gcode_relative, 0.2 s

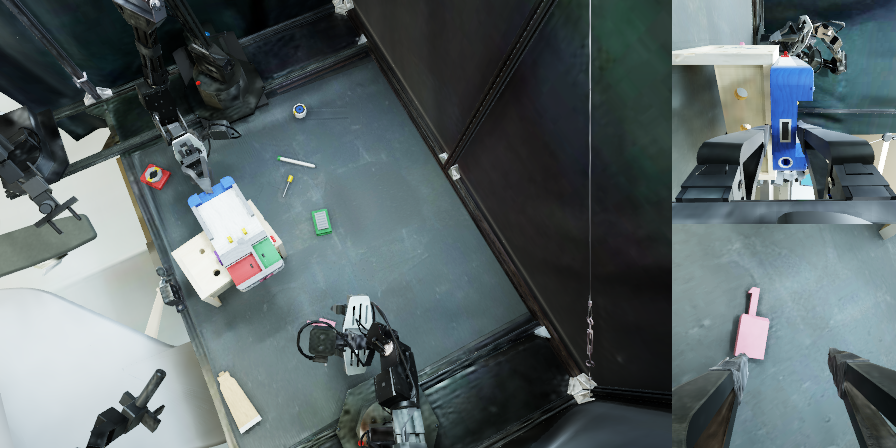R -7 -225 93, -32 49 -81, 47 82 32, 47. L -132 144 142, 14 -99 -2, 2 -2 100, 22. Camera -40 -298 1037, 13 27 -95, 90 -44 0

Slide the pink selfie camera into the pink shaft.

T1 G91 G1 X6.4 Y-9.5 Z-7.0 A-3.1 B5.6 C-4.1 S46.4
T2 G91 G1 X-0.4 Y0.2 Z0.2 A0.0 B0.0 C0.0 S0.1
